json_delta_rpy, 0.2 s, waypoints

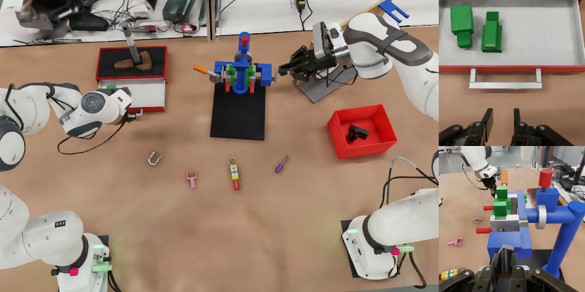R 510 -225 356, 11 83 -55, 99 -13 0, 18. L 508 383 79, 34 -2 -94, -3 -100 1, 30. Camera -164 24 1267, 41 -2 -91, -6 -100 -1

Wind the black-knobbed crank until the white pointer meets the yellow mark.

{"right": {"position": {"x": 15.0, "y": -1.0, "z": -13.1}, "rotation": {"roll": -0.2, "pitch": 0.0, "yaw": 0.0}, "grip": 0.00}, "left": {"position": {"x": 0.0, "y": 0.1, "z": 0.0}}}
